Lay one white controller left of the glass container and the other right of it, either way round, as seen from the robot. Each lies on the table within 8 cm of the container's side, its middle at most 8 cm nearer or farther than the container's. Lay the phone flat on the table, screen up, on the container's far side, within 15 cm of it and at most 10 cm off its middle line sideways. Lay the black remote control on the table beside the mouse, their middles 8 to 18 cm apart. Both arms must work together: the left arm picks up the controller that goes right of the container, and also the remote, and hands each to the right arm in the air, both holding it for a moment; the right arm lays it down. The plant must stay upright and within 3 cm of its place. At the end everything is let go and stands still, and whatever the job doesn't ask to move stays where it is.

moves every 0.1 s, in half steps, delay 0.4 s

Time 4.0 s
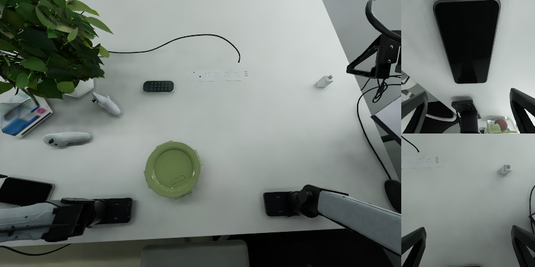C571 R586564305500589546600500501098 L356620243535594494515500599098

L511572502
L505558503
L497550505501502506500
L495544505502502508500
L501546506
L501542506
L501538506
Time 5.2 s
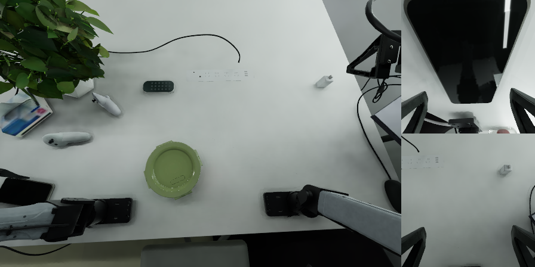C571 R586564305500589546600500501098 L358634242536593494515500599098

L503520505
L503514505
L505512505
L505512505
L507510505
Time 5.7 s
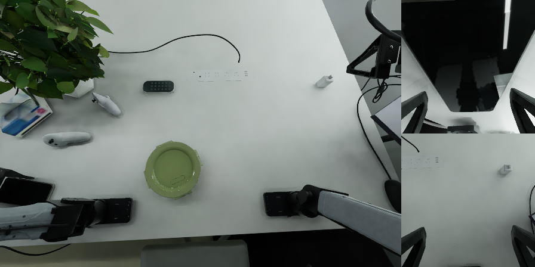C571 R586564305500589546600500501098 L358637242535593494515500599098

L503508504
L501504504
hold
hold
hold
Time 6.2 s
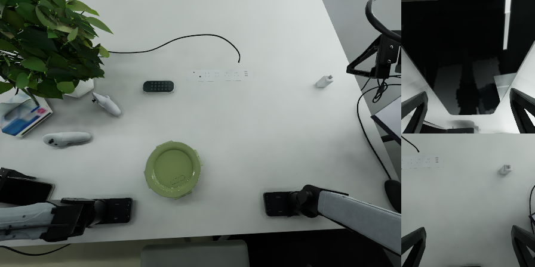C571 R586564305500589546600500501098 L359638242535594494515500599098

hold
L502500500500500500460
L502500500500500500460
L502500498500500500460
L500500498500500500460
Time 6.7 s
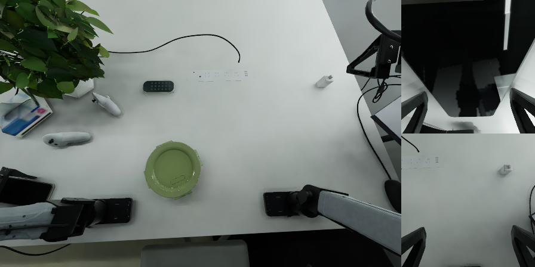C571 R586564305500589546600500501098 L359638243534594494516500599098

L500500498500500500460
L500500498500500500460
L500490500
L498478500
L498452502500500502490
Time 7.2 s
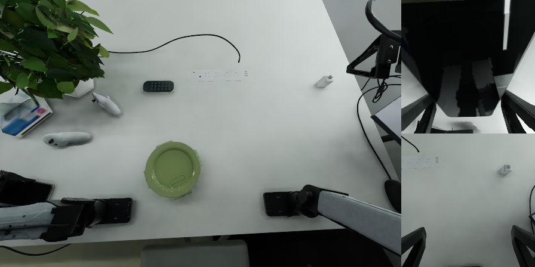C571 R586564305500589546600500501098 L359639243534594495515500599077

L498428502
L513408514503500504490
L525400523505498505490
L560410543509496504490
L585426558512494500490
L615440574516490497490
L629446584517488494490
